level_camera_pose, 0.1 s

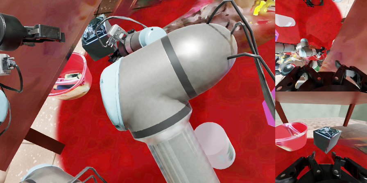R -445 815 670, -70 55 46, 55 0 83, 67. L -437 458 460, 8 88 46, -99 0 17, 88. Camera 868, -35 81 47, 92 40 0
R389704417430555546555500583067 L391615365508588546401500517088

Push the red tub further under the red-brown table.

R387703412430555546555500584067
